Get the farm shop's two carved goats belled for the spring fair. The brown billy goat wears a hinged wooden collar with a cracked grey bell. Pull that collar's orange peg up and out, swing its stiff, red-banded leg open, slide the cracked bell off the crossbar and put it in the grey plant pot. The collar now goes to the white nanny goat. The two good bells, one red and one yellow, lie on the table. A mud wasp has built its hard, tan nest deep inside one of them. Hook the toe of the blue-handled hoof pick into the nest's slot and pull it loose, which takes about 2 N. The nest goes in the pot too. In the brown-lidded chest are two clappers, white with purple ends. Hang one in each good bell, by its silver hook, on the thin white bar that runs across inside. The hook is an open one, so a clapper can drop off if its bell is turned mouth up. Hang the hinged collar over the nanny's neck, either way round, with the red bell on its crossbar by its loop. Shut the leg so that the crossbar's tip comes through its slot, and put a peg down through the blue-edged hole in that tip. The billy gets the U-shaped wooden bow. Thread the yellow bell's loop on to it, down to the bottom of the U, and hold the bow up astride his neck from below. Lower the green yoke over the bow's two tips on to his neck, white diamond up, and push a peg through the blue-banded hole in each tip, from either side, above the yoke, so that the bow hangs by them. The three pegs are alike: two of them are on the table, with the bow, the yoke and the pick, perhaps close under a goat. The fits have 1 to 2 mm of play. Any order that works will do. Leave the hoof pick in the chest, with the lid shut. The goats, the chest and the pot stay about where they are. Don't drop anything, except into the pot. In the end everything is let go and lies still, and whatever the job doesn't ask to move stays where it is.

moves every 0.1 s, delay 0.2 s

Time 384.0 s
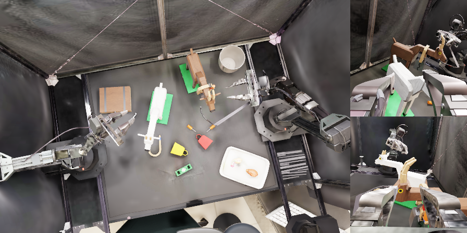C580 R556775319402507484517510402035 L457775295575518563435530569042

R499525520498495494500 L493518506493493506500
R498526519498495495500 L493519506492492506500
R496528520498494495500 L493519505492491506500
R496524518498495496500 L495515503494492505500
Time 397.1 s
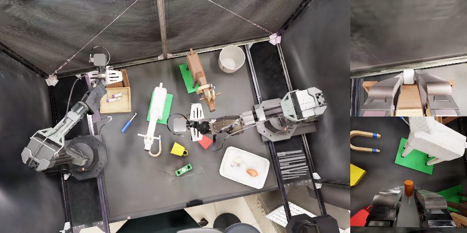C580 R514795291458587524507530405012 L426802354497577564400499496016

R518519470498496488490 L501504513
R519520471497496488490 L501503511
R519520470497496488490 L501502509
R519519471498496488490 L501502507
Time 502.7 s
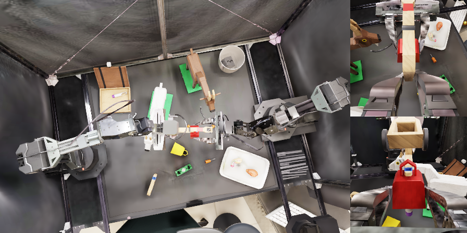C580 R521776277402521500501501400049 L506764277567574501501498600013

L506500500
L504499500
L503498500
L502498500
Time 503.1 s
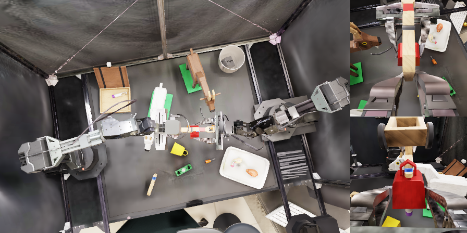C580 R521776277402521500501501400049 L508764277567574501501497600013

hold
hold
hold
R500500501500500500515
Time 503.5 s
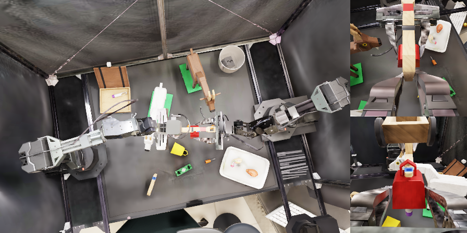C580 R521776277402521500501501400049 L509763277567574501501497600013

R501501501500500500515
R500501501500500500511
hold
hold
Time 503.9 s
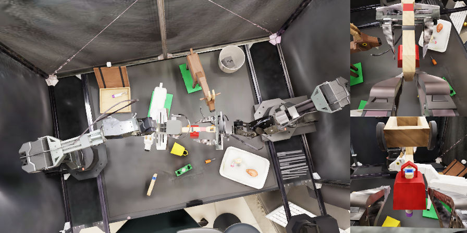C580 R521775277402521499501501400063 L509763277567574501501497600013

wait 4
R500500500500500502500
R501501501500500504500
R500500500501500510500
R500502500501500514500
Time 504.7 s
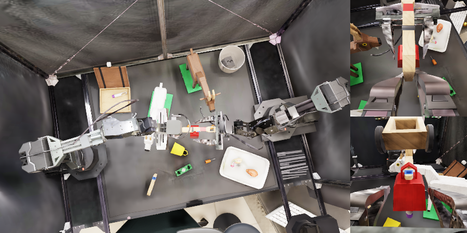C580 R521775277402518499501500400063 L509763277567574501501497600013

R500501498502499518500
R501501498502499519500
R501500497502498519500
R502500498502498519500
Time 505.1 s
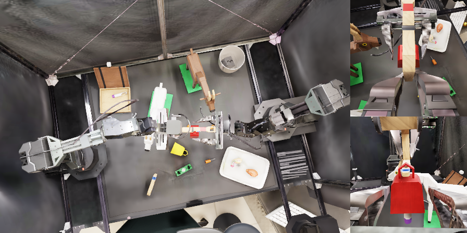C580 R520774278400498500500500400063 L509763277567574501501497600013

R502501498501499514500
R502501500501500510500
R502503499501499505500
R502504500
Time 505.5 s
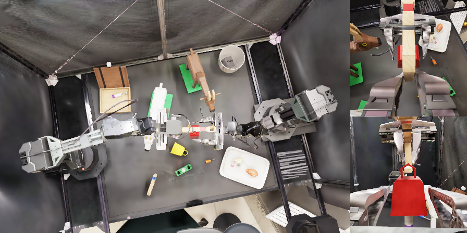C580 R520773277402479499501501400063 L509763277567574501501497600013

R501503501
R501503501
R501504500500500499477
R502503500500500499477
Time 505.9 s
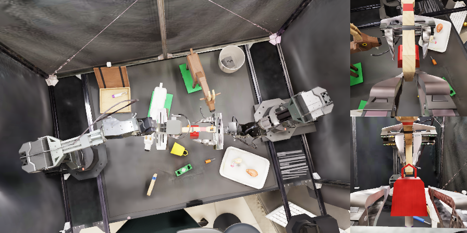C580 R520773277403477498502501400063 L509763277567574501501497600013

R502503501500500499486
R501503500500500499493
R501502499500500500493
R501502500500500499493
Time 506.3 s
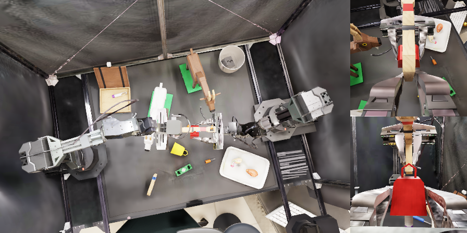C580 R520773277403477498502501400048 L509763277567574501501497600013

hold
hold
hold
hold
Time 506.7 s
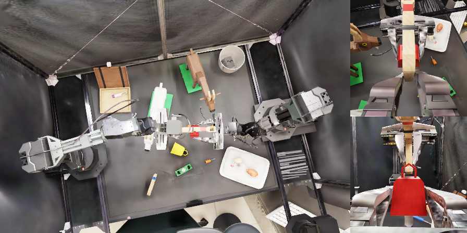C580 R520774277403477498502501400048 L509763277567574501501497600013

hold
hold
hold
hold
hold
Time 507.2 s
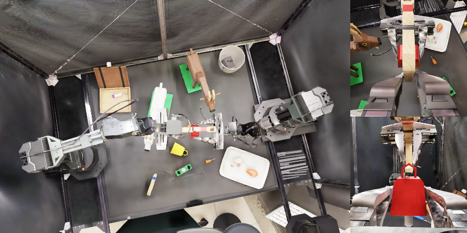C580 R521774277403478498502501400048 L509763277567574501501497600013

L501501500
L502502500499500498490
L502504500498500497490
L505506501498500497490
L507507501
L510506500
L511506500
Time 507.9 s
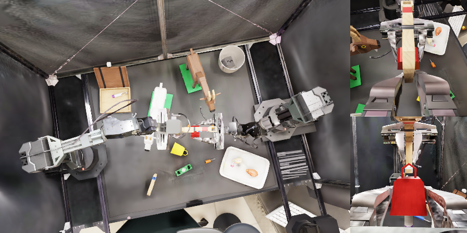C580 R521774277402478498502501400048 L510763277570572500501499600013

R498498500 L511505501
R498497499 L509503500
R499498499 L508502499
R499498499 L508502499
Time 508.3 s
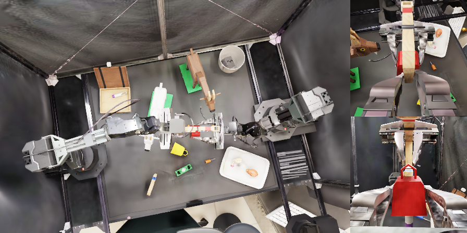C580 R521775277402479498502501400048 L513764277570572500501500600013

R499498499 L508501499
R499498499 L507501499
L506500499
L504501500
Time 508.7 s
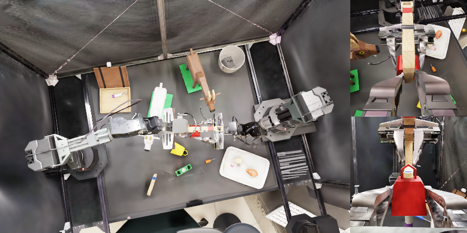C580 R521774277402478498502501400048 L515764277570572500501500600013

L502501500
R500501500500500500523
R500499500500500501523
R500500500500500500516 L500502499
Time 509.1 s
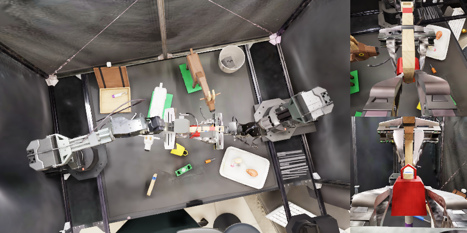C580 R521774277402478498502501400051 L517764277570572500501500600013

L500503500
hold
L500502499
hold
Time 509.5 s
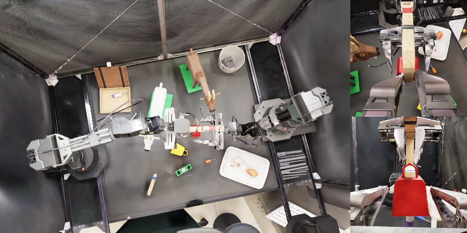C580 R521775277402478498502502400070 L517764277570572500500499600013

hold
hold
hold
hold
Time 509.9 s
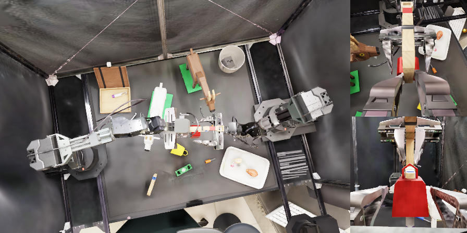C580 R521775277402478498502502400070 L517764278570572500500499600013

hold
hold
hold
hold
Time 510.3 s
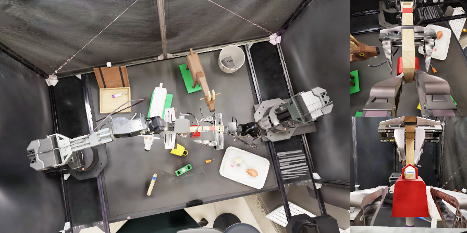C580 R521775277402478498502502400070 L517764277569572500501500600013

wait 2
R505500500
R511501500
R522506500
R531511499
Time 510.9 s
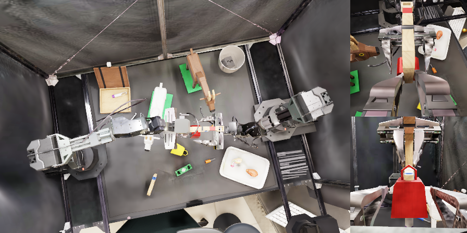C580 R521774277403478498501501400070 L517764277569572500501500600013

R522516497501503499480
R509518496500505498480
R503516496501504497488 L494497501500501498490
R501512498501502498500 L487493501500501497490
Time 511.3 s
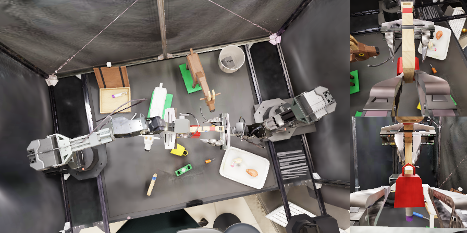C580 R528776277403477501499500400057 L517764277569572500501500600013

R501506500 L475486504500501495490
R500505499 L465481508499500494490
R500504498 L467482510499500495490
R491510497501503498500 L466483511499500497490
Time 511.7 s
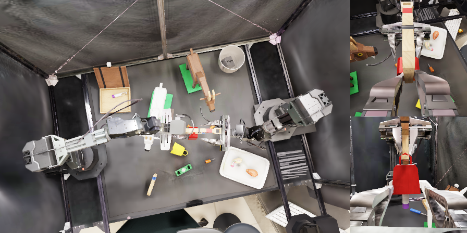C580 R528778277403478504496500400050 L512761276572570498504499600013

R481515497501505498500 L463485509499501498490
R477515496500507498500 L463485509
R476515499500507498500 L463486512499500498490
R475515500500507498500 L462487512499501499490
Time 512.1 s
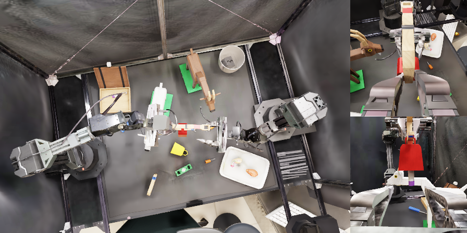C580 R523782276402480509491500400050 L499753280575566496505499600013

R476513501500507499500 L464489513
R481510503500506499500 L462491512499501499490
R485508505500504499500 L461493512
R489505505500503499500 L465495511
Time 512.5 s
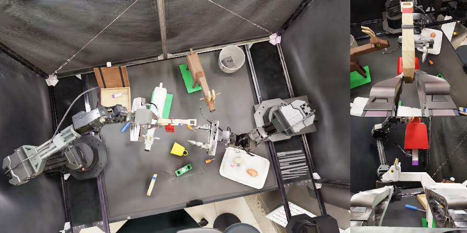C580 R515787275403482516484500401050 L487748283577564495507499600013

R493504504 L464499510499500500490
R497502503 L462503508
R499500503 L467504508
R499500503 L467510508498501501490
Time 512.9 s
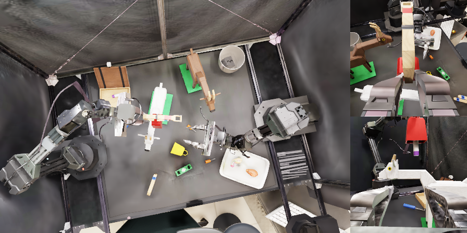C580 R513788276403482518482500402050 L474745287577563495509497600013

R500500502 L466515507
R499500503 L471515507
R500499502 L473520507497501501490
L473527505498502501490
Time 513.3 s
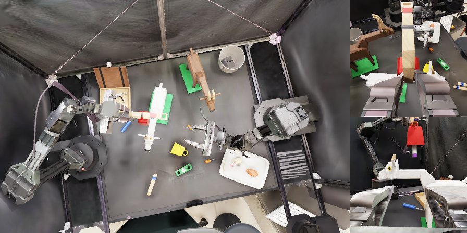C580 R513788276403483518482500402050 L462747290577564496509496599013

L477525504497501500490
L479529504497501500490
L480533502496503500490
L481534501496502501490
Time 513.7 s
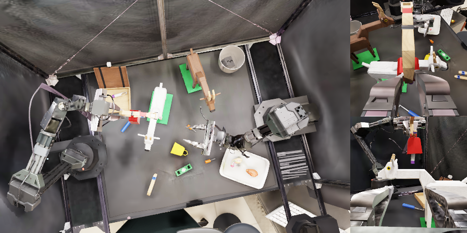C580 R513788276403483518481500402050 L455753291576565494512495599013

L481535501495502501490
L482538499496503500490
L482538499496502500490
L484536499495502501490
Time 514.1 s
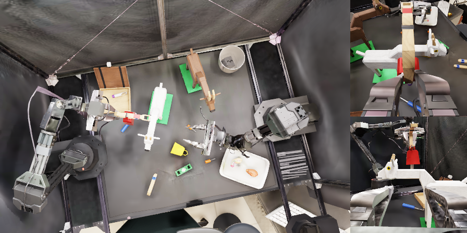C580 R513788276403483518481500402050 L447765292574566491517495598013

L487531498495502501490
L489527498495501502490
L491523498496501501490
L492519498496501501490
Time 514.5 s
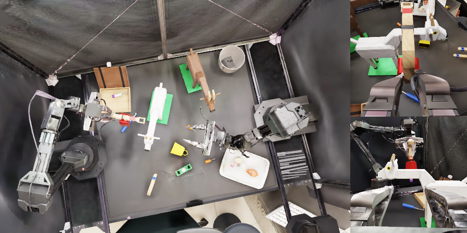C580 R513788276403483518481500402050 L442774292573567489519496598013

L494515498496500500490
L495513498496500500490
L496513498497500500490
L496513498497500500490
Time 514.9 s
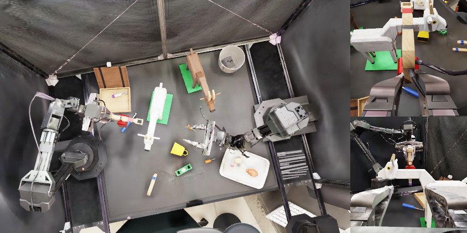C580 R513788276403483518481500402050 L440779292571569488520496598013

L496513498496500501490
L495512498496500501490
L497509498496500500490
L498507498496500499490
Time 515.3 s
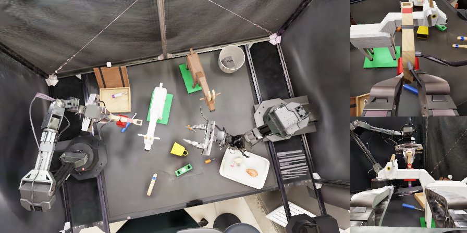C580 R513788276403483518481500402050 L438782292570570487521497598013

L500505498496500499490
L500505497497500499490
L500505497497500499490
L500504497497500499490
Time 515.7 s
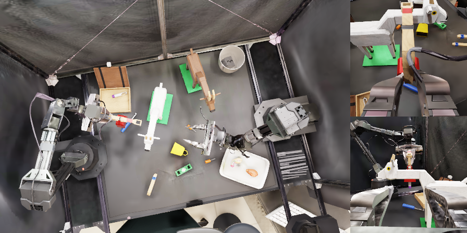C580 R513788276403483518481500402050 L438783292570571487522497598013

L500503498497499499490
hold
hold
hold
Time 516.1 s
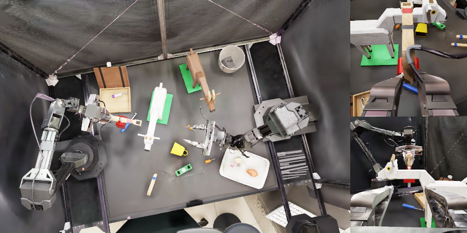C580 R513788276403483518481500402050 L438784291570570486521499598013

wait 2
L504502499
L508504499
L517507498
L524509494500502499490
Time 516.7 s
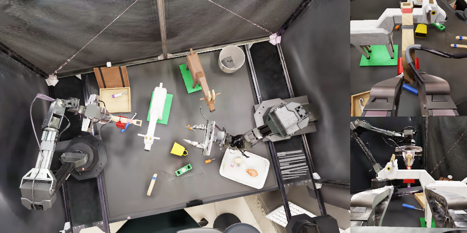C580 R513788276403483518481500402050 L438784291571569486520500598013

L529511493
L530511493
L530511494
L528511494
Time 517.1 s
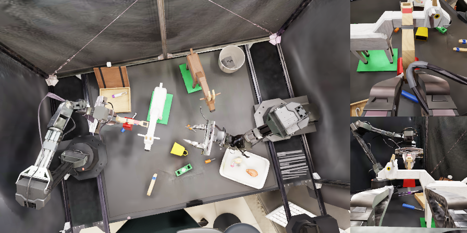C580 R513788276403483518481500402050 L447788290571569485521500598013

L527510495
L526509494
L525507494
L525504494
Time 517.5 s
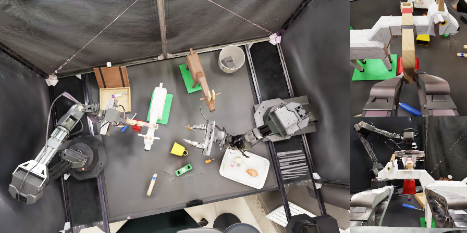C580 R513788276403483518481500402050 L456792288571569485521500598013

L525503495
L525502495
L518500497
L516498499
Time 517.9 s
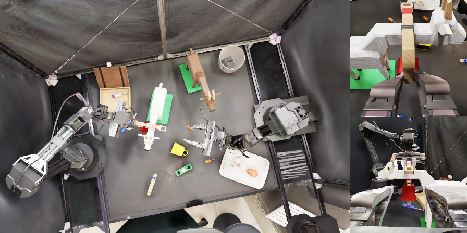C580 R513788276403483518481500402050 L464795286570569484521501598013

L515496500
L516495500
L514495500
L512495501
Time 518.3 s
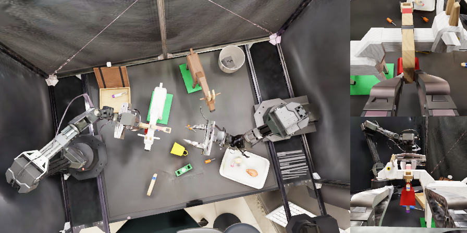C580 R513788276403483518481500402050 L468796285570569484521502598013

L511496501
L511497501
L510497501
L508497501
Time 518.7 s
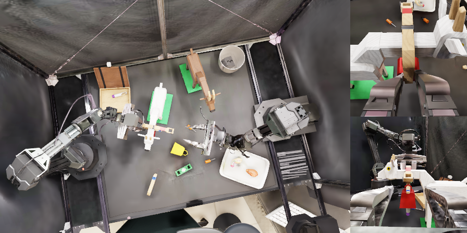C580 R513788276403483518481500402050 L471797284570569484521502598013

L506497501
L505496501
L504497501
L503496501
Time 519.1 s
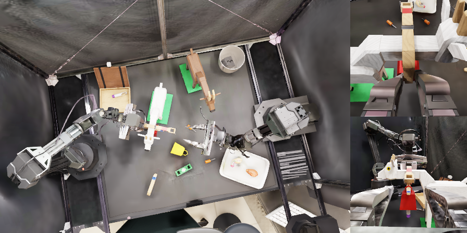C580 R513788276403483518481500402050 L472797284571569484520502598013

L503496501
L503496500
L503497501
L503497501
L502496500
L502496501
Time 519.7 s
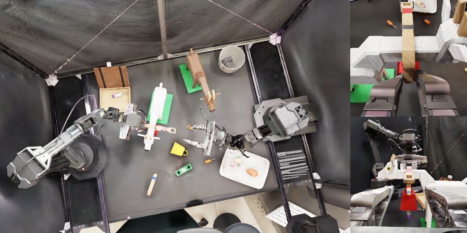C580 R513788276403483518481500402050 L473797284570569484521501598013

L501498501
hold
L500498501
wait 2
R496499501
R492499501
R485499502500500501500
R481498503
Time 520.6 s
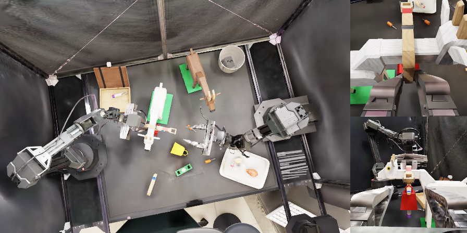C580 R512788277403483518481500402050 L473797284571569484522500598013

R482499503
R487500500
R488499499
R489500499
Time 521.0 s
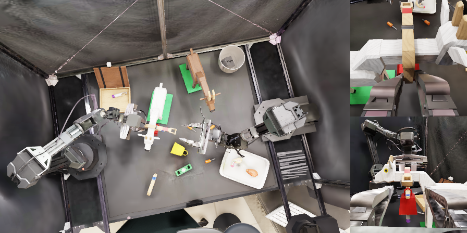C580 R507787278403482519481500402050 L473797284571569484522500598013

R488500501501500500500
R488499500
R490500500
R491500499
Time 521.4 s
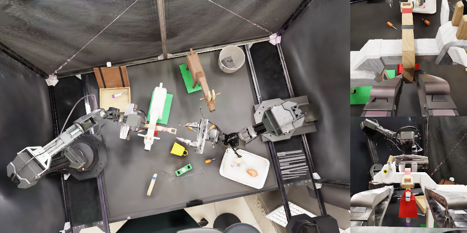C580 R504787278403482518481501402050 L473797284571569485522500598013

R491499499
R493500499
R495500499
R496500499
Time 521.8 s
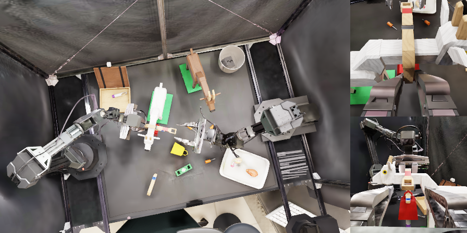C580 R503787279403482518481501402050 L473797284571569485522500598013

R497500499
R497500499
R498500500
hold
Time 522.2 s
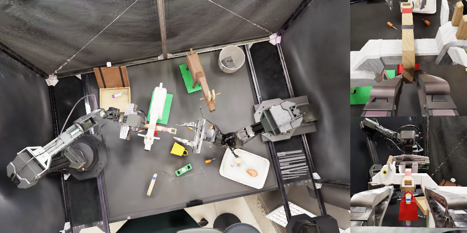C580 R502787278403482518481501402050 L473797284571569485522500598013

hold
R499500500500500501464
R500500500500500500464
R500499500500500500477
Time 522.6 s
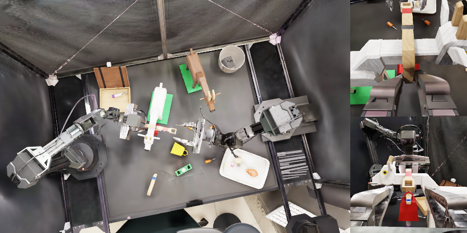C580 R502787278403482518481501402044 L473797284571569485522500598013

R500499500500500501490
R500499500500500501491
R500498500500500501491
hold
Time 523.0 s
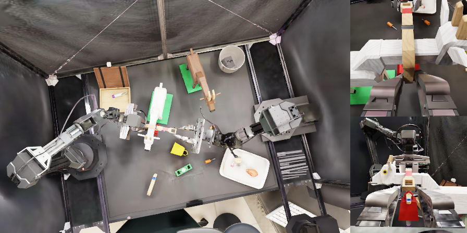C580 R502787278403481518481501402025 L473797284571569485522499598013

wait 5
R499503500
R498506500
R496513501
R493518501
